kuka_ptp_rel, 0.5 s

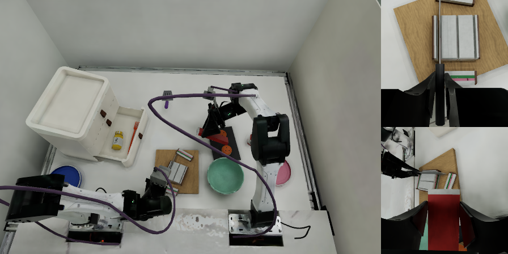R joints 10 125 97 -75 -66 -60, 336 -104 138, -24 88 -41, 78 -8 -62, 50. L joints -85 80 27 -5 -48 -50, 131 58 53, 77 -28 -57, -34 -94 1, 14. Camera -89 -42 963, 47 0 -88, 3 -100 2

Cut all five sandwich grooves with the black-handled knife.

R: GRIP(35.3)
L: PTP_REL {A1 1.64, A2 -4.54, A3 -1.29, A4 -3.69, A5 2.55, A6 1.59}
L: GRIP(0.0)
